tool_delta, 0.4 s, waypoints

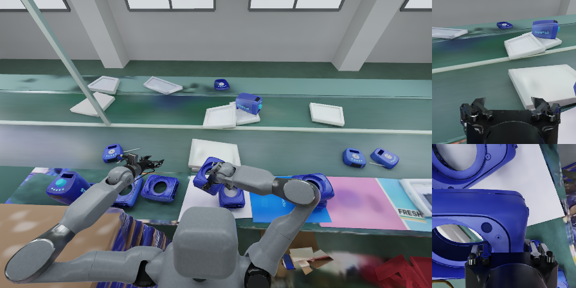R -86 994 517, -44 87 23, -47 0 -88, 53. L -369 854 626, 24 57 78, 95 1 -30, 88. Camera 1191, -1 76 65, 100 1 0

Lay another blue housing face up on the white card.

R540572540479499463478
